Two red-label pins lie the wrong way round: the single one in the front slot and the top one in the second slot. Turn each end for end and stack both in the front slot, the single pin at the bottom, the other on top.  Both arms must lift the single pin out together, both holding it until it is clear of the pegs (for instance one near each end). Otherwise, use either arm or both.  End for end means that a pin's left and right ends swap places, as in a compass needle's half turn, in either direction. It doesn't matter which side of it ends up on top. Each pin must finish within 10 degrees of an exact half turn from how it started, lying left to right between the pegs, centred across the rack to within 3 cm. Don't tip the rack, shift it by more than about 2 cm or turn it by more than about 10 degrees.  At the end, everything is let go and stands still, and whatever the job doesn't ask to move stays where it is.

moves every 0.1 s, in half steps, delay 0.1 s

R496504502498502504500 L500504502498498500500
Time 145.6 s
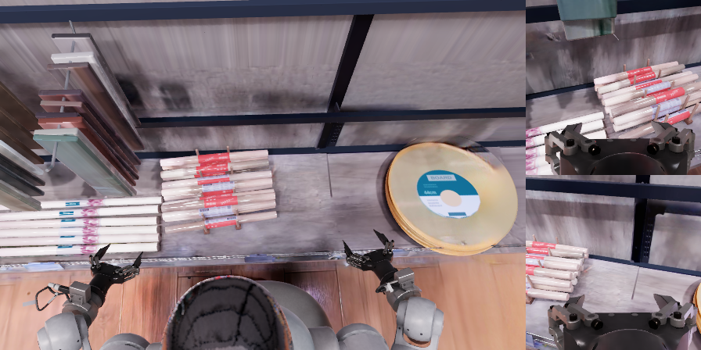C568 R571779316472557578594501533097e569744171 L405782305517560578598501478097e427745164

R490510504496504508500 L500508504496498502500
R477520511489506518495e533502514 L507516512490496504494e456488500
R467530514483510527495e600460511 L515524519486494503494e390450493
R451546520474512535490 L541536522480494505489
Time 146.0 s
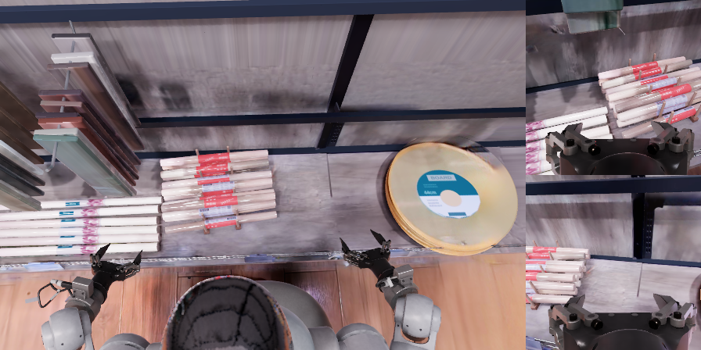C568 R568782319470557576595516525094e578743174 L404785308512565575599501483092e415740166

R439562517464514540492 L553552521472494509492
R425574522456518548487e650464595 L581570524463492510485e230394661
R419582528449522554490 L599586527457490512489e262450743
R412588532443528557485e556554619 L619598528453492518483e328522794
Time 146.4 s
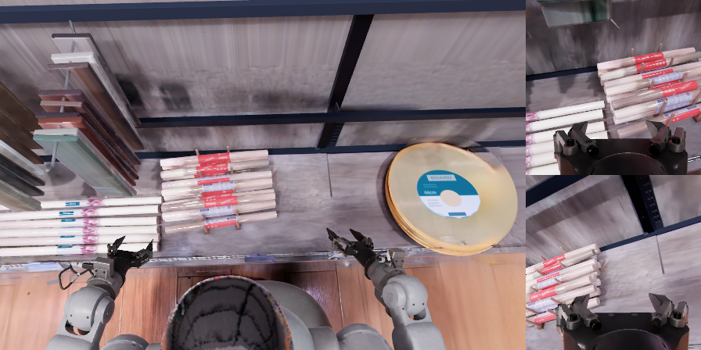C568 R555794324460565565585552501080e601738187 L415791316507574567599500489077e382730182

R412590534441532557489e519574613 L625606526449494524488e401574820
R412590532439536553485 L623610522452508536484e452576830
R416588532440536549490 L621606526456524546489e492556840
R420576530446534543487e489552596 L621596532465550556487e509502853
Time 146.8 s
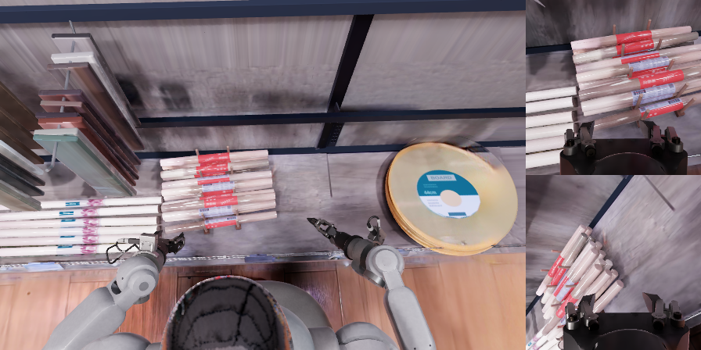C568 R540808331449570550559571460066e604750206 L434803321504584554600501491061e369737216

R431570527448532538491e490540588 L620586540475572565491e530444870
R445566517453524528490 L602578543482596573490e552374879
R447558519459522526493 L582574546490614580494e593300891
R449550520469518521493 L546570550496624586494e638246873
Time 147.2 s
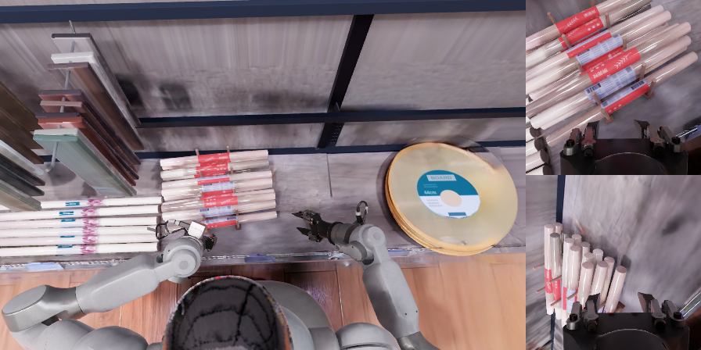C568 R527820337441571537528562427053e599760222 L459813324505590542591513461048e374736258

R453548520475516515500 L511570557502632590500e688214839
R459538514481510511500 L463564564506620586500e701222772
R465530510488506507500 L426554575510606581500e701250700
R480520505494504504500e468518506 L410532576511574563500e659314618
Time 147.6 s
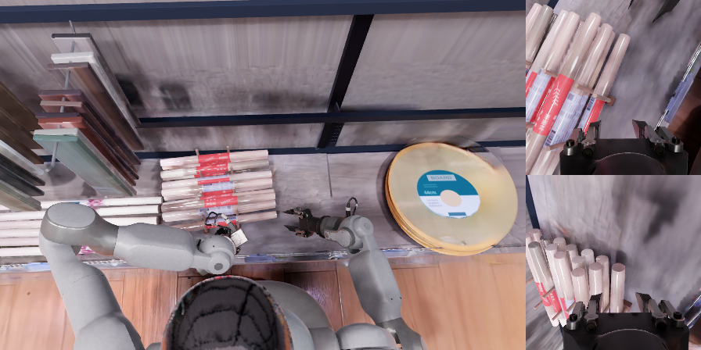C568 R519828341437571532515551416048e591767230 L476823324504592538545532417044e393712300

R488512501e472514499 L433510559508538538500e598396551
R496504502 L475504519501512514500
L496502502
L498500504
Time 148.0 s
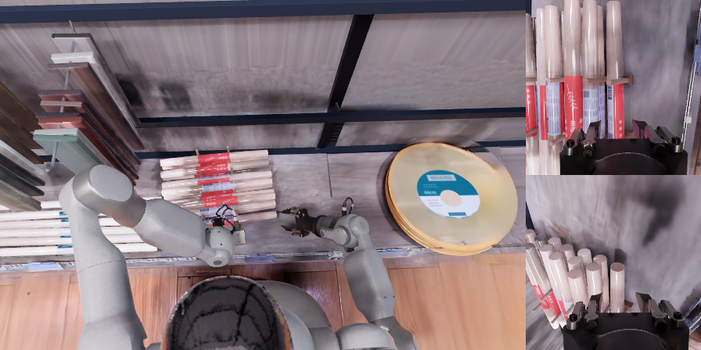C568 R517830341436571531513550414048e587769230 L467826332494591541514542410044e412691314

hold
hold
hold
hold
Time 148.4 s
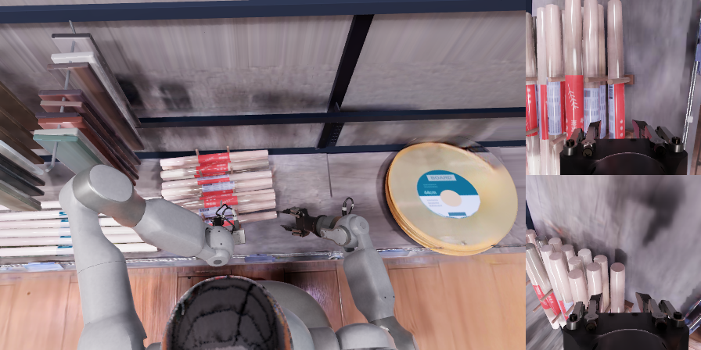C568 R517830341436571531513550414048e586769231 L467826332493591542514542410044e413691314

R490512506 L498516506
R480524509 L497532512
R455546520 L495564522e543524512
R439564527 L494584534e553536513
R435564523 L488582539
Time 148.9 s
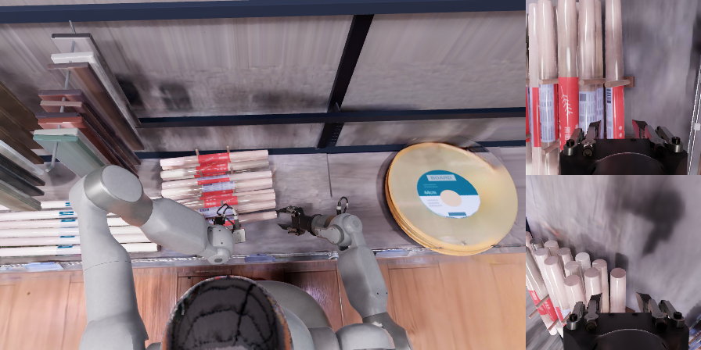C568 R512837345437571532513550415048e582771233 L467834335494591541514542410044e417694315

R443556517 L486572537
R461538512 L493548526
R472524509 L495530518
R486510505500498500460 L500514508502498498460
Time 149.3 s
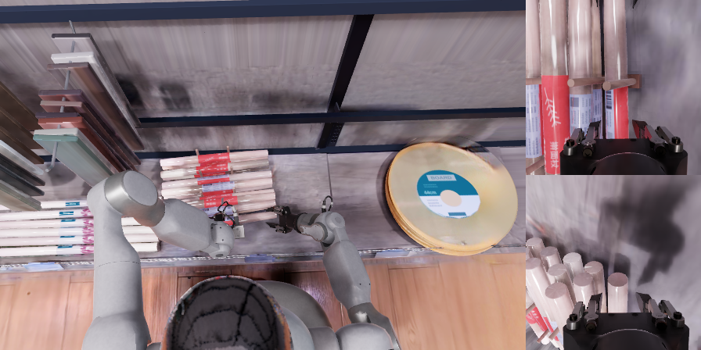C568 R503847348437571531513550414048e575774239 L465847342493591541514542410044e422702316

R492502502500498500460 L500506502502500498460
R498498502502498500463 L498502498500500500468e506496502
R498502498500498500474 L498500500500500500471e506496502
R498502498500500500474 L498500500500500500471
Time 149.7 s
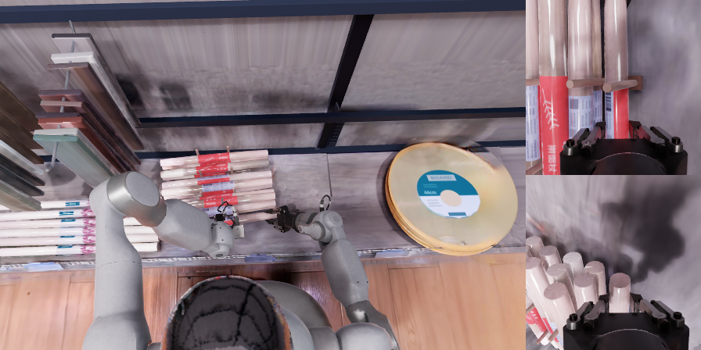C568 R502847349436571531514550415027e574774240 L466848342494591542514543411030e423703316

R498500498500500500474 L498500500500500500471
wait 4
R498494500 L498494500
R498488500 L498488502
R500472502 L500472504
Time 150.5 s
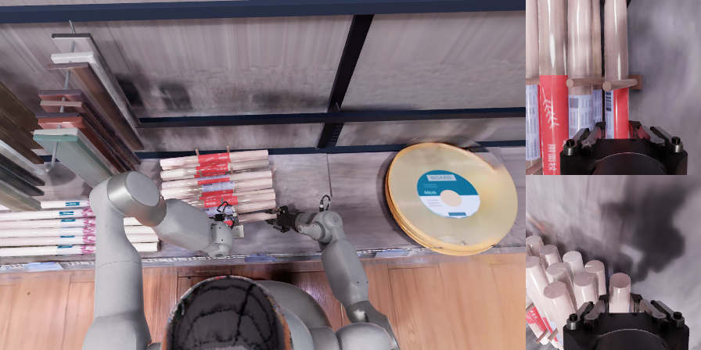C568 R502847349437571531514550415027e575774240 L465847342494591542514542411030e423701316

R502458502 L502458504
R504442502 L504440504
R504430502 L504430504
R504424504 L506424504
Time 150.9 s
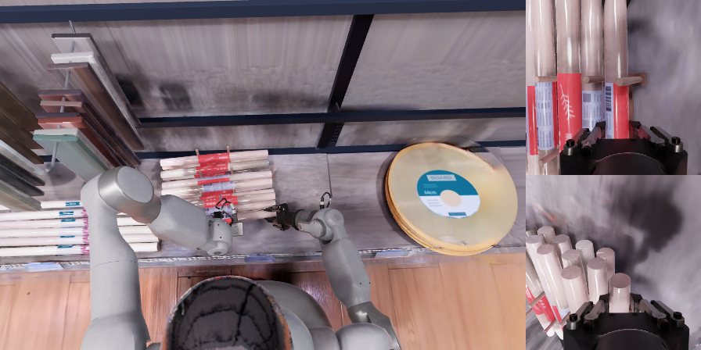C568 R501838348436571531514550414027e576774239 L465839342494591541514542410030e421694316

R504424504 L506424504e502428498
R504426504 L506426504e508424498
R506428504 L506428504
R504446504 L506446504
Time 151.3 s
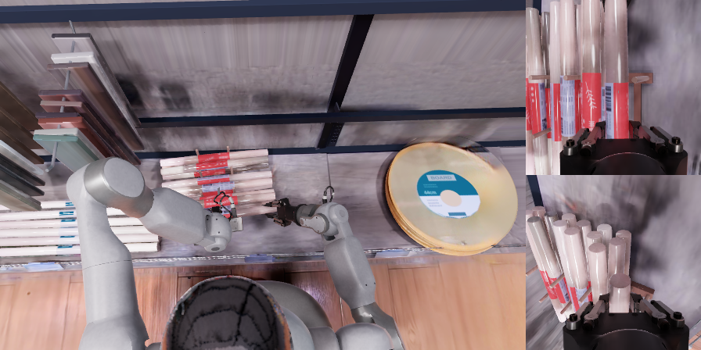C568 R501824348436571531514550414027e578773239 L465825342493591541514542410030e420681315

R504464504 L506464504
R504482502 L504482502e516474499
R504492504 L506490504e520482501
R504496504 L504494504
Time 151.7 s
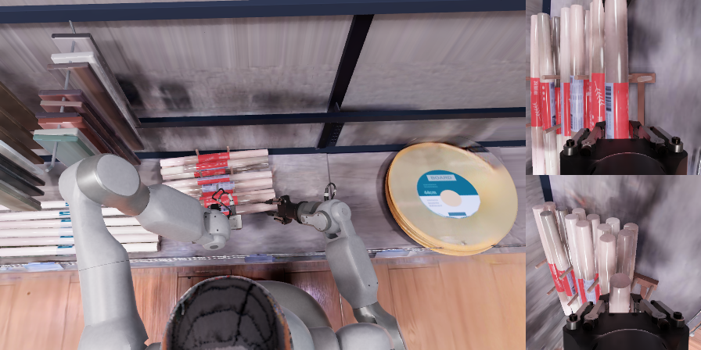C568 R501818348436571531514550415027e579773240 L465819342494591541514542410030e420675315

R504498504 L504496504
R504498502 L506496504
R504498502 L506496502
R504498502 L504498502
R504500502 L504498502
L504498502
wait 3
R500500500500500500517
R500500500500500500517
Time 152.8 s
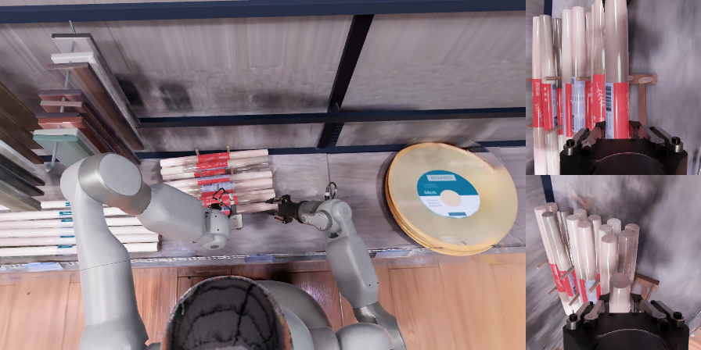C568 R502818349436570531514550415027e579773240 L465818342494591542514542411030e421674315

R508490496500500500530
R516480493500500500520 L496502498e516490501
R533464488500500500512 L496502498e518490501
R543452482 L494502498
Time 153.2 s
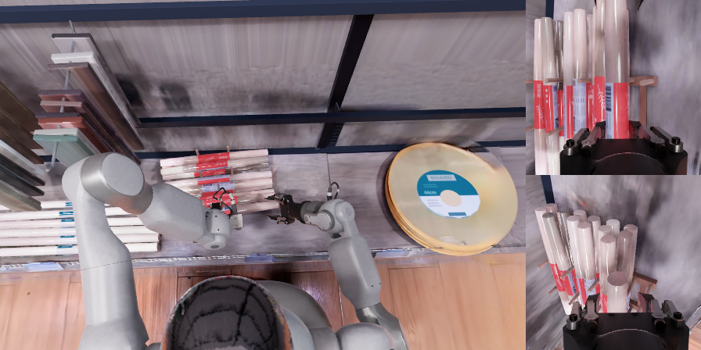C568 R504815347436571530514550414056e581772239 L466818343494590542514543411030e422673315

R553450481506500500500 L498502496490506500490
R557456479510500500500 L500504496482516499490
R565470477514502501500 L496498508468534500490
R569476479518502501500 L494498508454550500490
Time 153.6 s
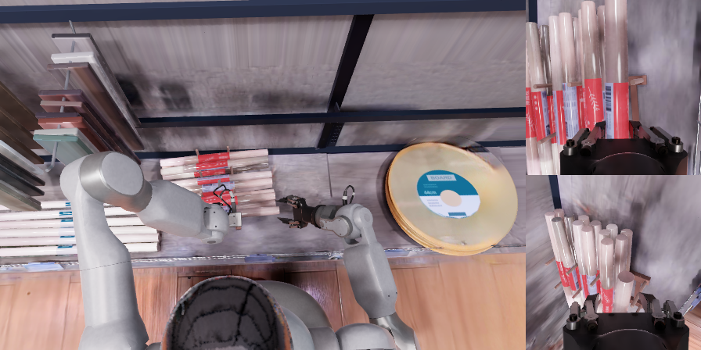C568 R514807342436569533514553416057e587769232 L467819340499595532505532405030e423670314

R565482477516502501500 L489492516456572508490
R561482481516500503500e501488438 L487492519461592514490e530494503
R545486486514500503500e488496453 L489494519481600513490e506512504
R532490494508504502500 L499498514494600504490
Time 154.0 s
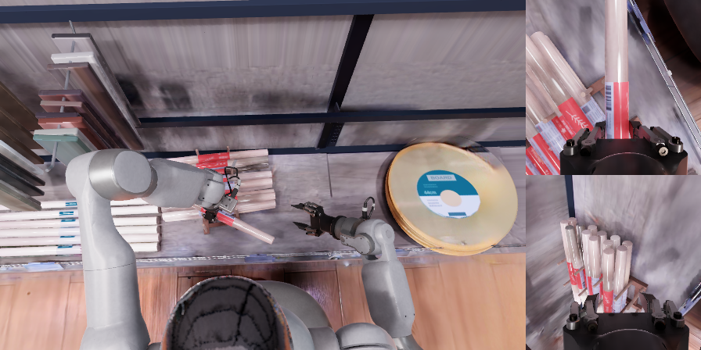C568 R527804337435564541514563423057e591765220 L465819341501600502442502419030e429664314

R514492499 L502500496496602502490
R504494500 L496498498498604504490e488506499
R498494500 L494496500500604502490e462514500
R498496500 L500498496498604500490
